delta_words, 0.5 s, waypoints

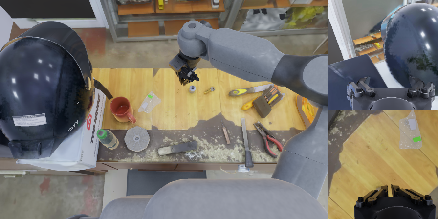R 81 820 414, -1 100 1, -72 -1 69, 11. L -555 556 182, 39 57 72, 88 0 -47, 89. Camera 926, 0 94 34, 100 0 0

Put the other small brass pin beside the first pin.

R near 5 ccw 1 open 1
